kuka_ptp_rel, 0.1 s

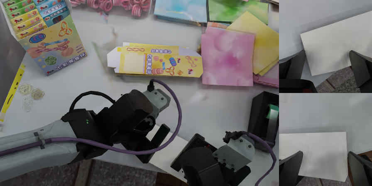R joints 42 82 41 -16 28 52, 276 -136 59, 67 -2 -74, -25 -95 -20, 87. L joints -41 103 61 -12 2 -15, 304 18 44, 42 -43 -80, -50 -85 19, 87. Camera 157 -16 697, 37 11 -92, 28 -96 0

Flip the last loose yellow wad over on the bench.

R: PTP_REL {A1 0.13, A2 0.00, A3 -0.12, A4 0.84, A5 -1.97, A6 -2.36}
L: PTP_REL {A1 -1.01, A2 -2.28, A3 -2.52, A4 -0.07, A5 -2.72, A6 -2.93}
